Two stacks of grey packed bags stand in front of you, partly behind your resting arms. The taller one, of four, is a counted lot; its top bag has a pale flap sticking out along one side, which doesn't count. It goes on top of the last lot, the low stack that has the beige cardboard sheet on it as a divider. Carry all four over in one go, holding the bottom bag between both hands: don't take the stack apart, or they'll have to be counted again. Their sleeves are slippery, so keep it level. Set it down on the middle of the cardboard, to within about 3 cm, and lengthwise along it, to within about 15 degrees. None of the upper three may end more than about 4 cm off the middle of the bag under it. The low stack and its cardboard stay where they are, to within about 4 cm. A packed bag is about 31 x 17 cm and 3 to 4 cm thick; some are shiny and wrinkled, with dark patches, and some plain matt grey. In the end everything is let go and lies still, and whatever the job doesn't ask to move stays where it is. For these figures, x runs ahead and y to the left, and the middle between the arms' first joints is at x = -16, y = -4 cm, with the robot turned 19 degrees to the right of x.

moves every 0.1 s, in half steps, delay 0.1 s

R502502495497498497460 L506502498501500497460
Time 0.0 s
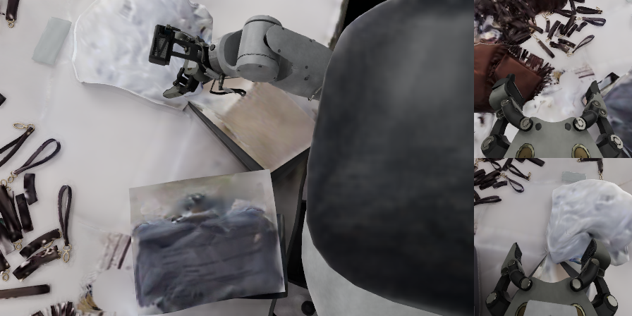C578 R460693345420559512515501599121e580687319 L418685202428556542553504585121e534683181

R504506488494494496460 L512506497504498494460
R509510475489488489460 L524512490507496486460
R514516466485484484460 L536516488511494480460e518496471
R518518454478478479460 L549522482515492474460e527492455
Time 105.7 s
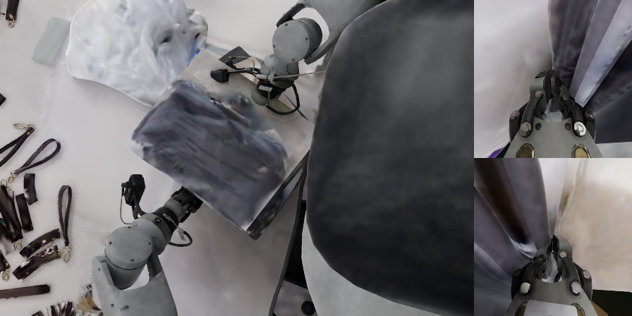C578 R504715314455571446546571554000e588623378 L476715281540573556543431559000e484655174

R523476504491504506500 L550476570509514494500
R521476504491504506500 L549476568509514494500
R520476502491504506500 L551476568509514496500
R520478502491504506500 L551476568507514497500
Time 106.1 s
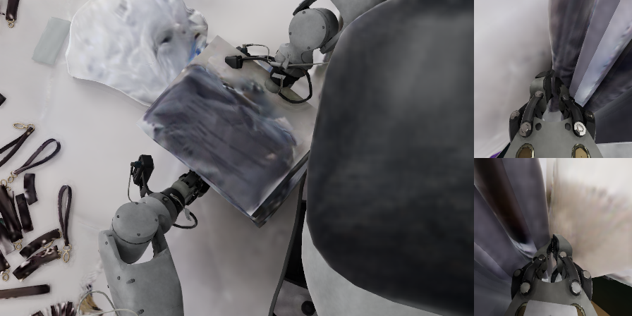C578 R510715321451570448549571551000e592615378 L480714290543572554545431556000e483657183

R519478503491504506500 L553476567507516495500
R519476503491504506500 L553476567507516495500
R517478506492504507500 L553476567509514494500
R516478507492504507500 L553476567509514494500
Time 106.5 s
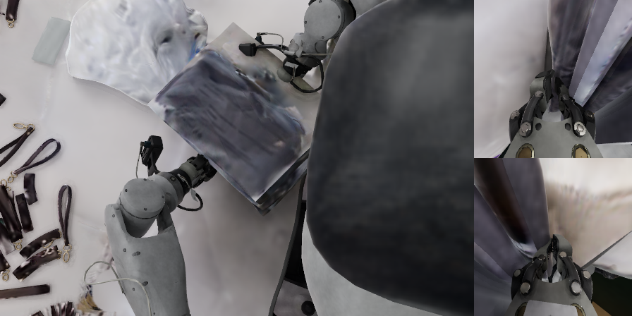C578 R517715328449571451552571548000e594607376 L485714298546573551549431554000e483657192

R514480507492504507500 L553476567509514494500
R514480507492504507500 L553476567507514497500
R510482504491504506500 L553478562507514497500
R506484500493504505500e493482499 L551478557507514495500
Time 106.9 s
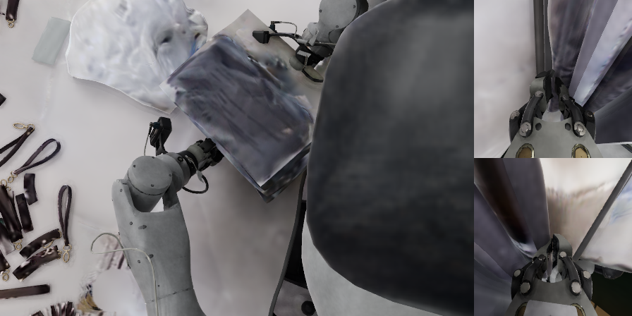C578 R523715335446570454554571545000e596602375 L489715307549573548552431551000e483656202

R498484490492500507500e492490501 L547478546507512495500
R494486485492498507500 L543482541507510495500
R489488483493498509500 L541484537509508494500
R490488480493500509500 L542484535509508494500
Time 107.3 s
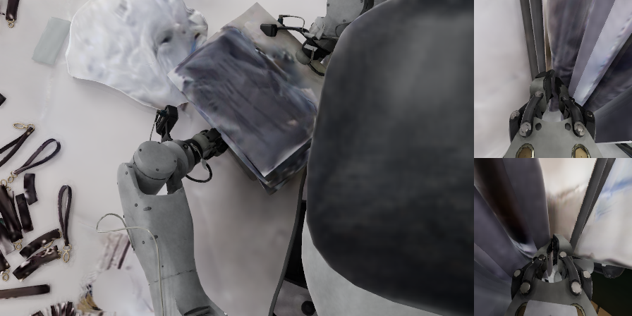C578 R526716339445571456556571544000e595599374 L492715312551573546554431549000e484656208

R487484477492498507500 L539482532507508495500
R483486474492498507500 L538484530507508495500
R481488473492498507500 L537486528507508495500
R481490473490498508500 L537486528507506495500
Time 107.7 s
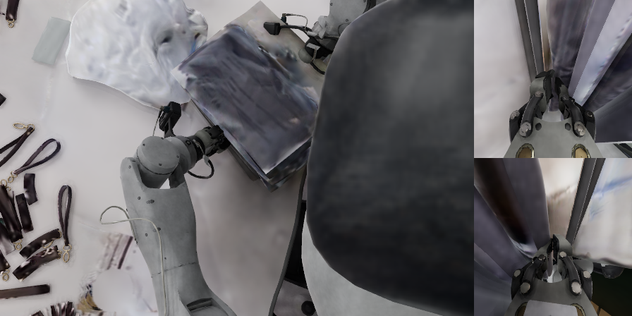C578 R527717341445571457557570543000e595600374 L493717314551573546554431548000e485656211

R480490472491496510500 L537484526509506494500
R479488470491496510500 L537484526509506494500
R478484468490498508500 L536482524506506493500
R476482467490498508500 L536478524506506493500
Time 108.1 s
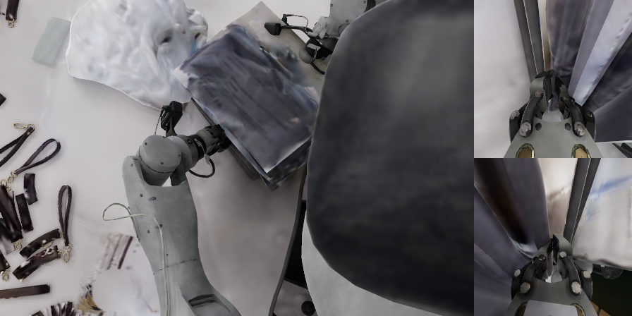C578 R528719341445571457557570543000e595601375 L494719315551573546554431548000e486656212

R476480467493496509500 L536476524509506494500
R476480467493496509500 L538474524509506494500
R476480467490496508500 L538474524509506494500
R477478464490496508500 L537474522509506494500
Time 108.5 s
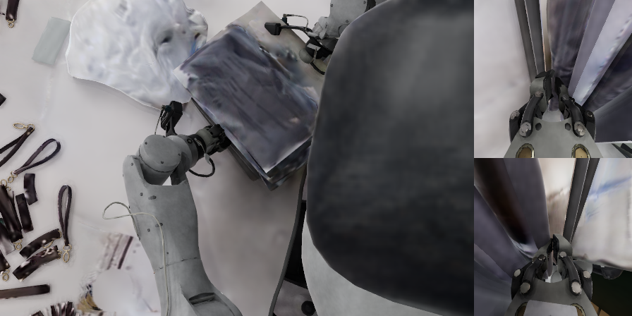C578 R528719341445571457557570543000e595601375 L493719315551573546554431548000e486656213

R475478465491496510500 L537474522509506494500
R475478465491496510500 L537474522509506494500
R475478465491496510500 L537474522509506494500
R475478465490496508500 L537474522509506494500
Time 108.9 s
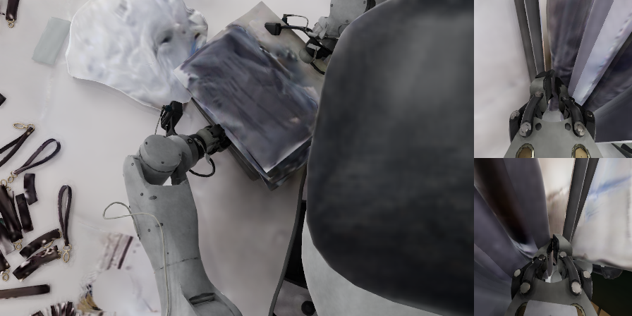C578 R528719341445571457557570543000e595601375 L494719315551573546554431548000e486656213

R475478465490496508500 L537474522506506493500
R475478465491496510500 L537474522506506493500
R475478465491496510500 L535474522509506494500
R475478465491496510500 L535474522509506494500
R474478467491498510500 L534474525509506494500
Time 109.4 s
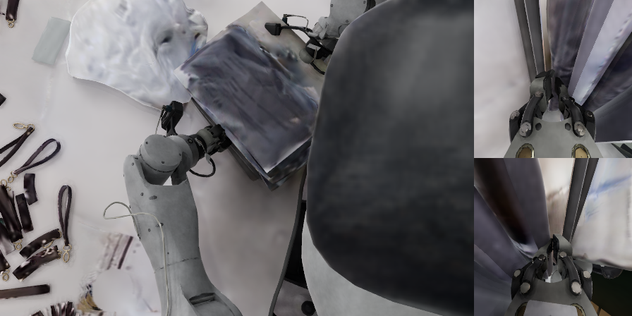C578 R528719341445571457557570543000e595601375 L494719315551573545554432548000e486656213

R472480468491498510500 L534476525509506494500
R470482469491496510500 L532478526509506494500
R469484472491496510500 L531478528509506494500
R470486473491496510500 L529480529509506494500
R468486474491496510500 L527482530507506495500
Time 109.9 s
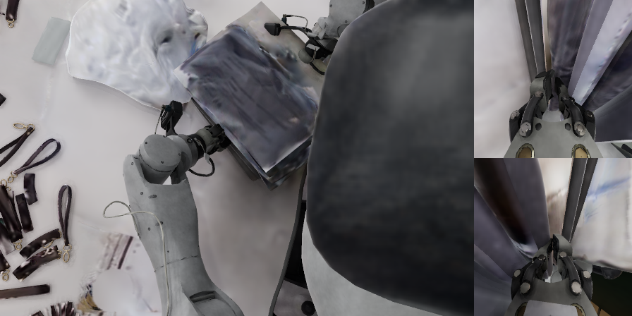C578 R528720342445571457557570543000e595602375 L493720316551573546554431548000e486656214

R467486472491496510500 L529482529507506495500
R469486472491496510500 L531482528507506495500
R470486469491496510500 L532482526509506494500
R470486469491496510500 L532482526509506494500
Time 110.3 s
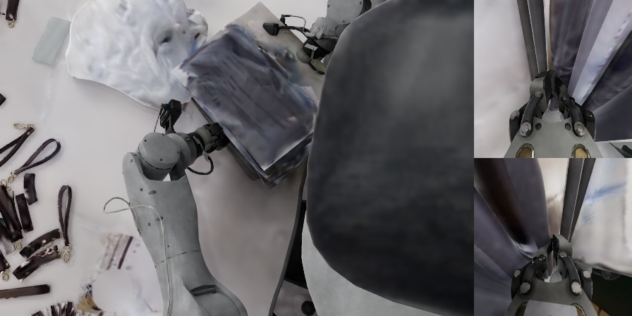C578 R527722343445571457557570543000e594604376 L492721317551573545555431548000e487655216

R472486468491496510500 L534482525508506493500
R472484468493496509500 L536482524506506493500
R474484467493496509500 L536482524507504495500
R473484466490496508500 L535482522507504495500
